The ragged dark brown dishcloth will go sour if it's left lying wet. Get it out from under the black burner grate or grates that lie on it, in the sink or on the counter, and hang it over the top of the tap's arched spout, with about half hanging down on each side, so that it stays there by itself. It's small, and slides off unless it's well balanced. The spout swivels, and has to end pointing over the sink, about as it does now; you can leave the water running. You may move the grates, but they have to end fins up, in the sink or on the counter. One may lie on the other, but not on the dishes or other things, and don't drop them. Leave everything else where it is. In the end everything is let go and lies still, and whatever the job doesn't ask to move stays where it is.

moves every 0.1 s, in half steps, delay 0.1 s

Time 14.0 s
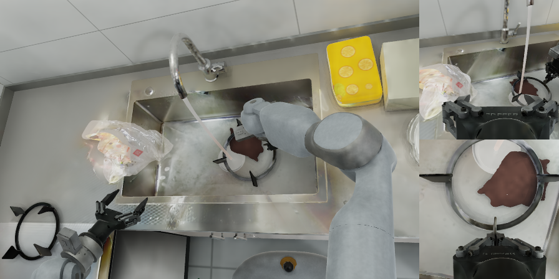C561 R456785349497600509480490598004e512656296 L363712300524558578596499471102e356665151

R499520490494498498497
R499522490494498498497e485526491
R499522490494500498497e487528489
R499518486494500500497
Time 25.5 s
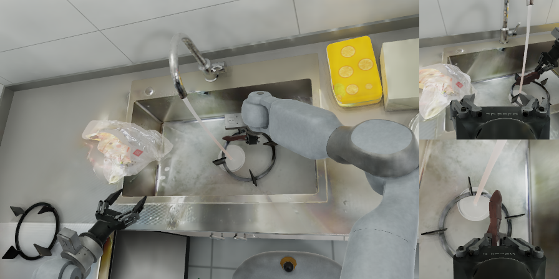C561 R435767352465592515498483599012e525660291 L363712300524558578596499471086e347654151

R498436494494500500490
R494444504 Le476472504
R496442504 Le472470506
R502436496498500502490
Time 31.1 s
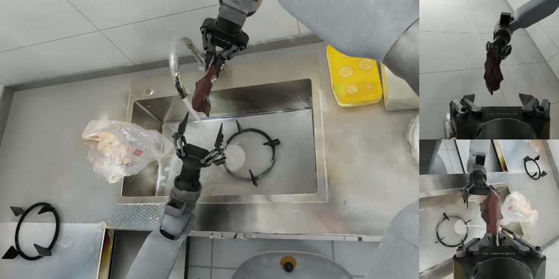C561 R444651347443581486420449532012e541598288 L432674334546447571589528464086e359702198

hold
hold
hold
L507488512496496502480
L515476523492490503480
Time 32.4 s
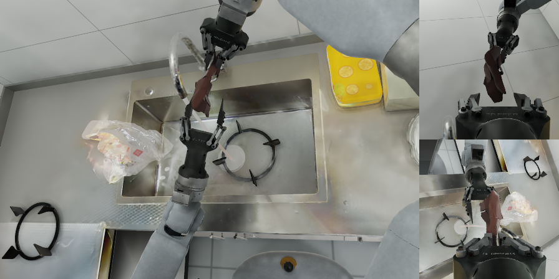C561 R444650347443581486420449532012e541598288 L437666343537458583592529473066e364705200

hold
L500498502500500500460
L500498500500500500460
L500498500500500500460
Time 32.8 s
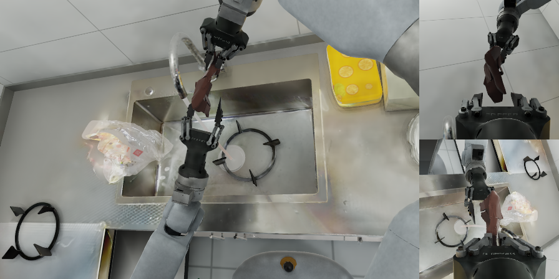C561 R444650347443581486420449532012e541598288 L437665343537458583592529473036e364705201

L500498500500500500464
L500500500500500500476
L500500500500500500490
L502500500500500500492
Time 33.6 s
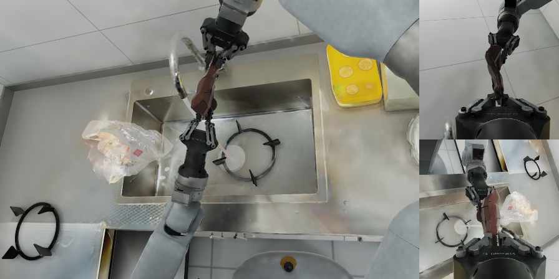C561 R444651347443581486420449532012e541597288 L437665343537458583592529473010e363704201

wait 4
L496498502501502510492
L490496503505504520492
L482494505506504528492
L480494507508504533492
L480490507508504533492
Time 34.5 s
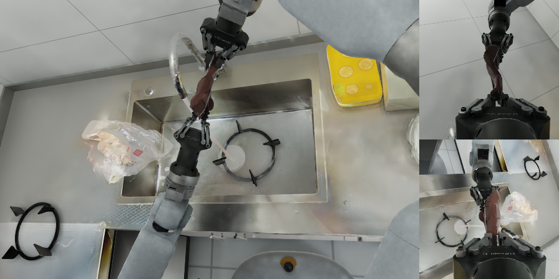C561 R444650347443581486420449532012e541597288 L436665343546462580585544472010e356702203

L480490507508504533492
L480488507508504533492
L479488509508504533492
L482486507508504535492
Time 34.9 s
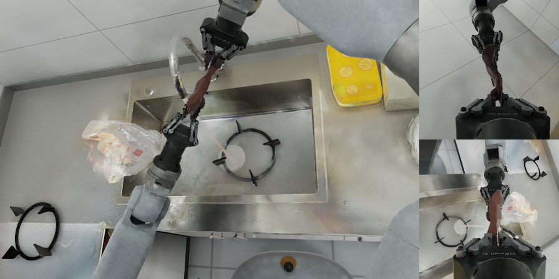C561 R444650347443581486420449532012e541597288 L433663344557470576571564472010e344696208

L482486507508504535492
L482484507508504533492
L484484507508504533492
L484482507508504533492
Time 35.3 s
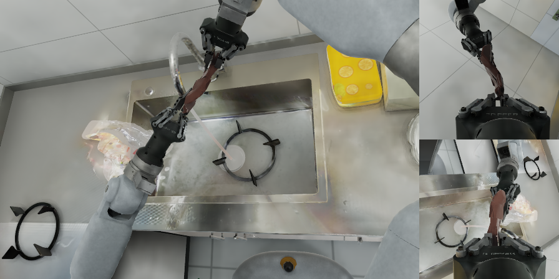C561 R444650347442581486420449532012e541597288 L430661345566481572552581473010e333689213

L484480507508504533492
L488484505506502526492
L490486505507502520492
L494492504503500512492
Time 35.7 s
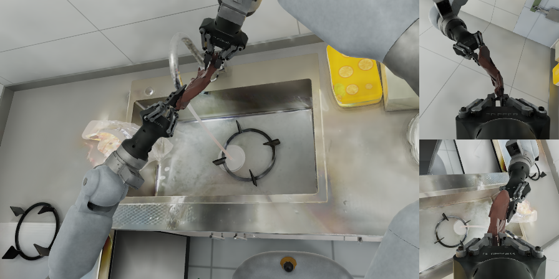C561 R443650347442580486420449532012e541597288 L428658346571493570533591476010e325682218

L494494504
L496498502
L496498502
L496498502
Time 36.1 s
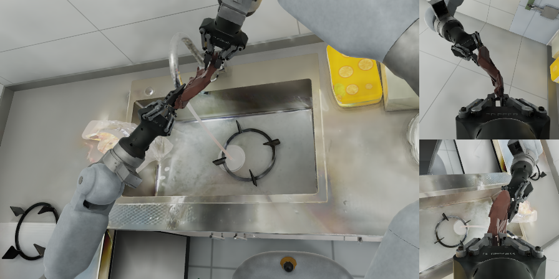C561 R443650347442580486420449532012e541597288 L428657346572495570530593477010e324680219

L496498502
hold
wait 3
R500502502500500498539
R500502502500500498539
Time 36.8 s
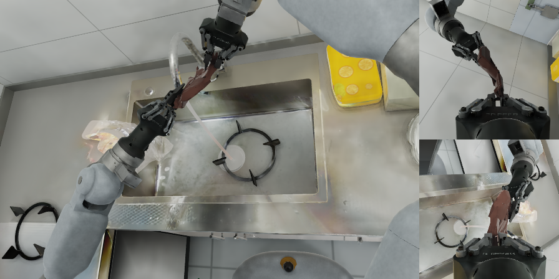C561 R444650347443581486420449532015e541597288 L427657346572495570530593477010e323680219

R496500498498500500530
R494498498500498502511
hold
hold
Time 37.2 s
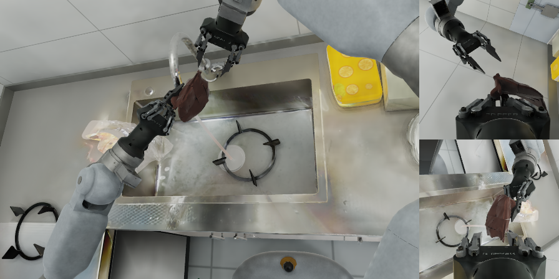C561 R444651347443581486420449532048e541597288 L427657347571495570530593477010e323680219

hold
hold
R512482503
R526462506
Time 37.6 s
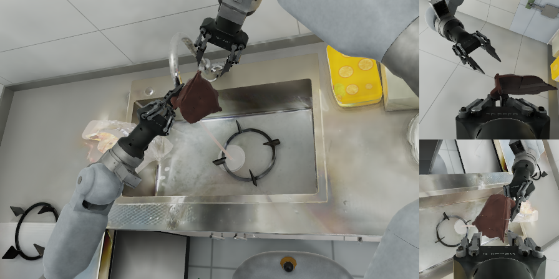C561 R444650347443581485420449531048e541597288 L427657347571495570530593477010e323680220

R535446512 L503494516505498508492
R539440515 L504490534509494519492
R535448512 L505484548512488527492
R531454512 L507482551514488529492
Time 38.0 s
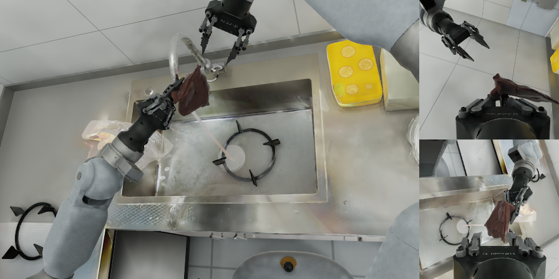C561 R450641348443581485420449531048e541594286 L427656351569498572521596482010e324680225

R520474507 L509478549514490529492
R512494507 L505482548512488527492
L504488530507492516492
L506490524505496512492
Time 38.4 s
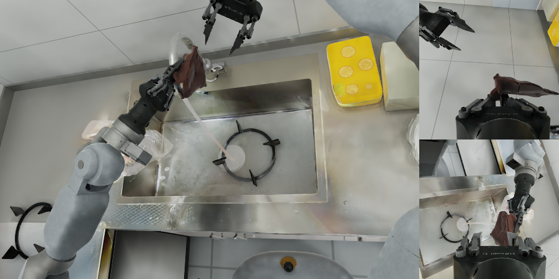C561 R454636350442581486420449532048e541590284 L429652361563505578503600492010e325679237

Re494486496 L504492528507494514492
Re494484496 L502490528507494514492
L503494522505496512492
L501494514504496506492
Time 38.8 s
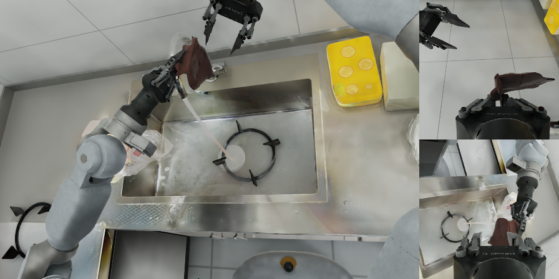C561 R454636350443581486420449531048e540588284 L429651366559508580492600497010e326678244

L501496512502496504492
L503496512504498506492
L501492512504498506492
L501496512504496506492
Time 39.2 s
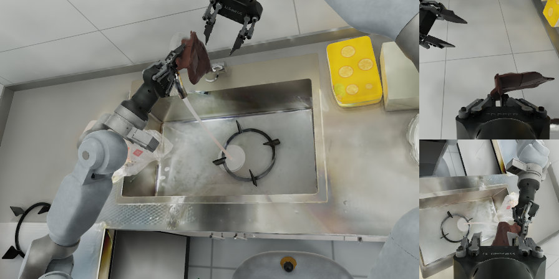C561 R454636350443581486420449531048e540588284 L430650368557508582488599498010e327678247

L501494512504496506492
L501498510502498506492
L499496508
L500498504
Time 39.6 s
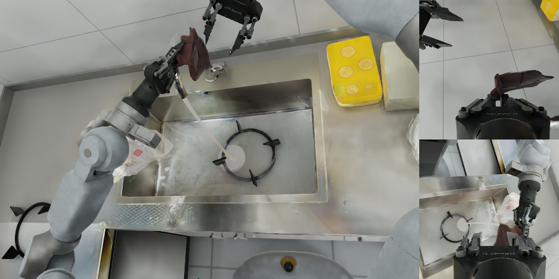C561 R454636350443581486420449531048e540588284 L430649370555509583484599499010e328678249

hold
hold
hold
hold
L483496513504496504492
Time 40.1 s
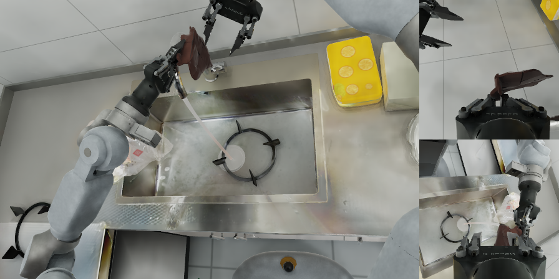C561 R454636350443581486420449531048e540588284 L430649371555509583484599500010e328677250

L466494526507494508492
L451492539511492511492
L443488544513492513492
L444498534510494505492
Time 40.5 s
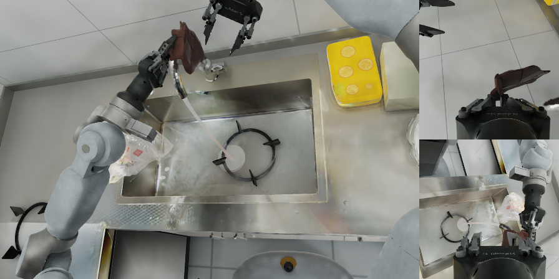C561 R454636349443581486420449531048e540588284 L423648376551508585477597505010e326676249

L446506525506494496492
L455524511501496488492
L460526503501498482492
L464532502499500480492
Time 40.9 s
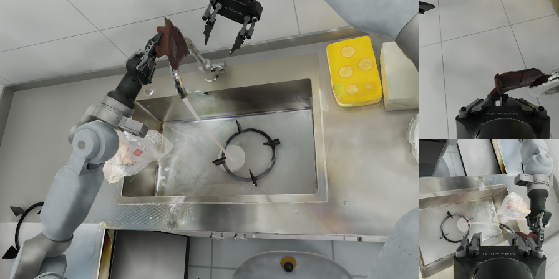C561 R454636349443581486420449531048e540588284 L414650380549501587482598508010e324675245

L468532502499500478492
L470528502500498474492
L472530502498500472492
L474530502500500472492
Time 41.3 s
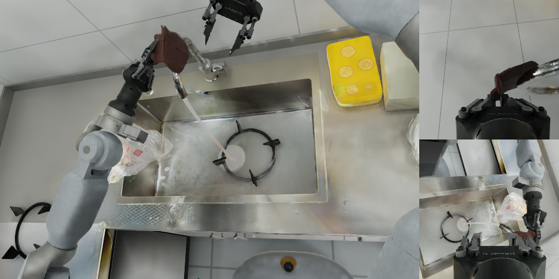C561 R454636349443581486420449531048e540588284 L408655380549493587500600508010e325679237

L474528502500498470492
L482530501498498468492
L484528503498498468492
L486528501498500466492
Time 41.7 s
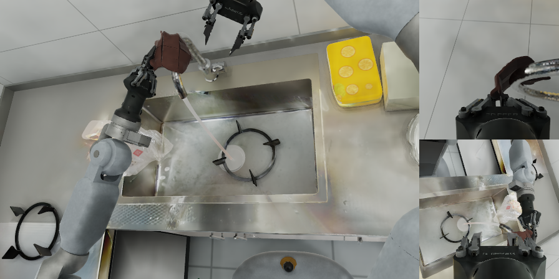C561 R454636350443581486420449531048e540588284 L404661380545481587525596508010e331687232

L486530501500500466492
L488530503500498468492
L490530503498498472492
L496520502499500482492
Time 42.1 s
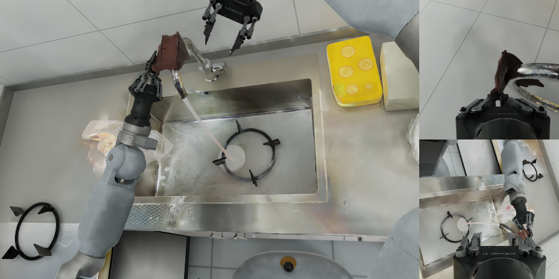C561 R454636350443581486420449531048e540588284 L402666380539470587547588509010e338693229

L498516500499500486492
L498514500499500484492
L500518500499500482492e531520492
L500516500499500488492e524516494
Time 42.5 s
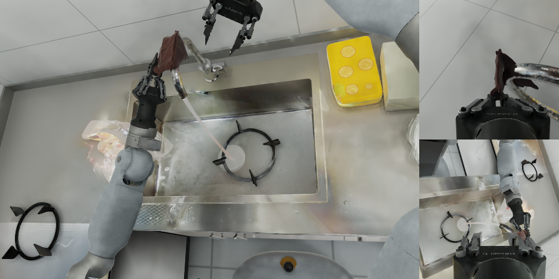C561 R454636349443581486420449531048e540588284 L402668380536467587556583508010e343696229

L498514500499500488492
L496512500499500486492
L498514500499500488492
L498510500
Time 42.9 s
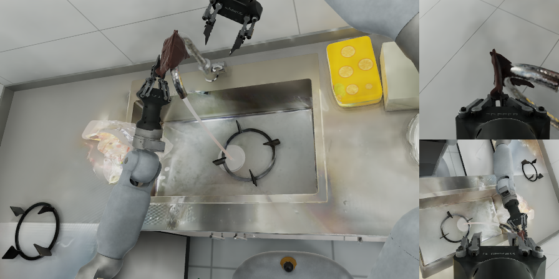C561 R454636349443581486420449531048e540588284 L402670380533463587564577508010e347699228

L498506500
hold
hold
hold
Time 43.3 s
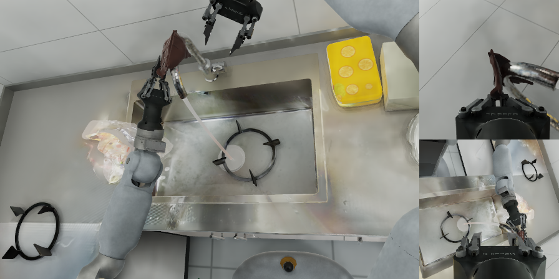C561 R454636349443581486420449531048e540588284 L402671380533463587564576508010e348700228

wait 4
L500500500500500500528
L500500500500500500528
L500500500500500500522
L500500500500500500506
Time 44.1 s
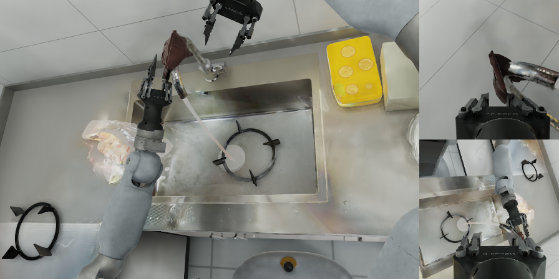C561 R454636349443581486420449531048e540588284 L402671380533463587564576508033e348700227

hold
hold
hold
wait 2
L497504488
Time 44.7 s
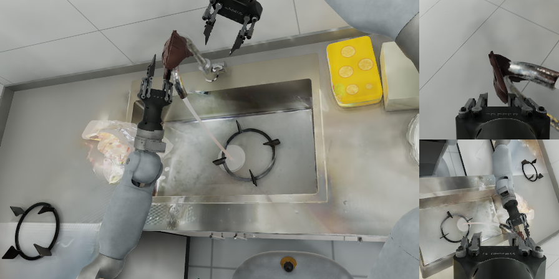C561 R454636349443581486420449531048e540588284 L402671380533463587564576508036e348700227

L491508477
L490510471
L488506471
L486510465
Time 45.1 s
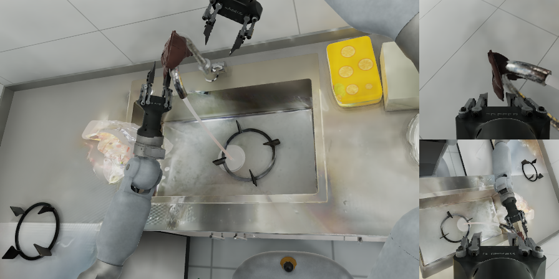C561 R454636349443581486420449531048e540588284 L401674376533464587564576507036e346699223

L483512459
L483514457
L485512459
L486508465
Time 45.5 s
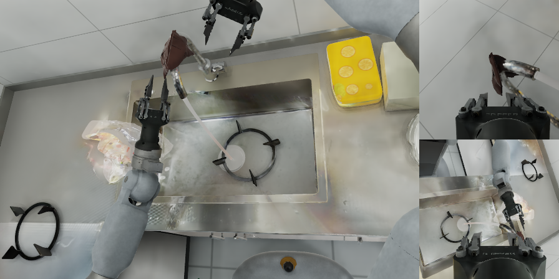C561 R454636349443581486420449531048e540588284 L397678367533464587564576507036e343697215

L490506473
L493502482
L493502486
L493500486
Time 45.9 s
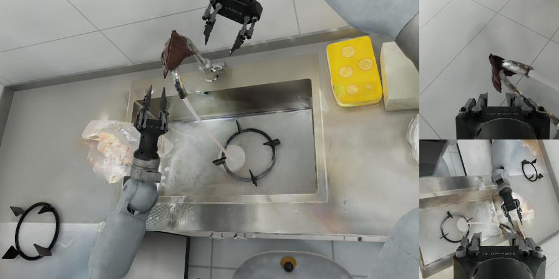C561 R454636349443581486420449531048e540588284 L395679362533464587564576507036e341695210

L495500488
L497500488
L495500490
L495500490
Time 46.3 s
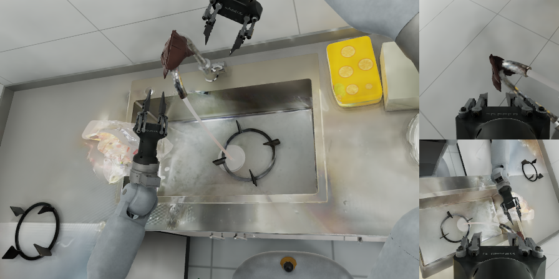C561 R454636349443581486420449531048e540588284 L395680360533464587564576507036e341694208

L495498492
L498496496
L498496498
L500496500
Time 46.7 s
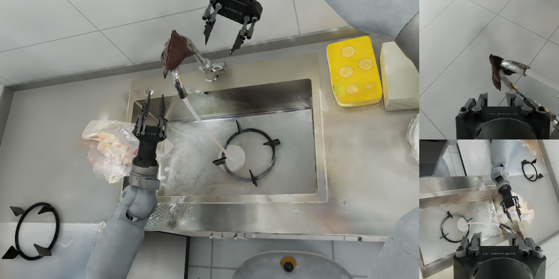C561 R454636349443581486420449531048e540588284 L394681358533464587564576507036e340694207

L500496500
L500496500
L500496500
L498496500
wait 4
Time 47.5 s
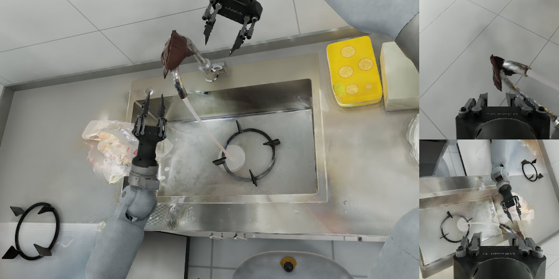C561 R454636349443581486420449531049e540588284 L394680358533464587564576508036e340694206

hold
hold
hold
hold
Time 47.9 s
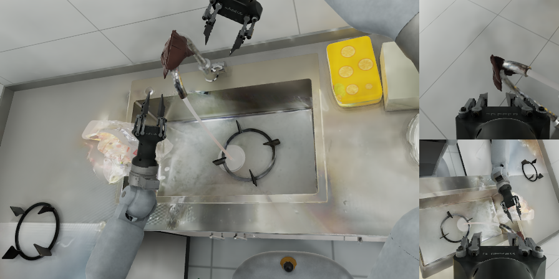C561 R454636349443581486420449531049e540588284 L394680358533464587564576508036e340694206

hold
hold
hold
hold
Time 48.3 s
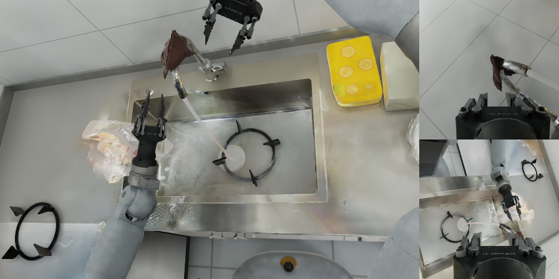C561 R454636349443581486420449531049e540588284 L394680358533464587564576508036e340694206

hold
hold
hold
hold
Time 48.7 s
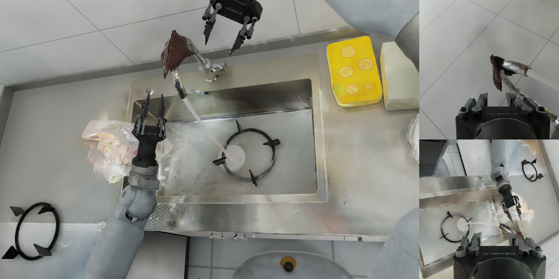C561 R454636349443581486420449531049e540588284 L394680358533464587564576508036e340694206

done
